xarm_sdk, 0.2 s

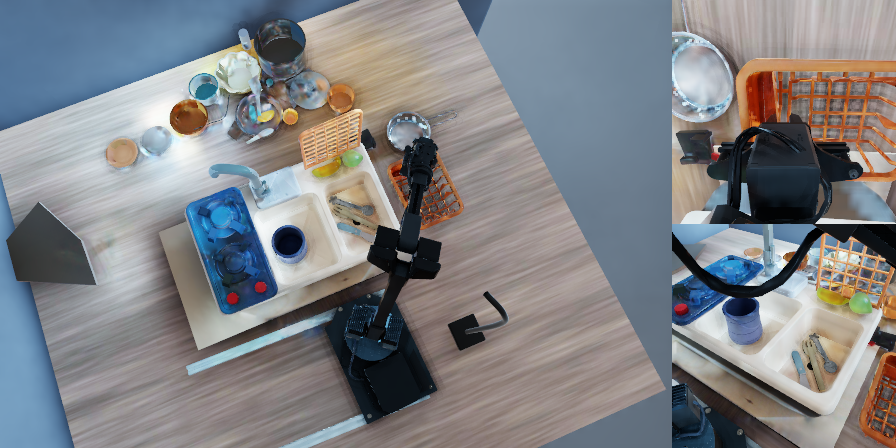R 267 -227 16, 5 -3 -100, -100 3 -5, 13. Camera -27 76 1131, 23 -9 -97, -41 -91 -1
arm.set_servo_cartesian([266.6, -227.4, 16.4, -176.9, -1.6, -91.8])
arm.set_gripper_position(198)

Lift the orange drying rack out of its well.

arm.set_servo_cartesian([265.7, -227.9, 6.6, -177.0, -1.0, -92.1])
arm.set_gripper_position(0)
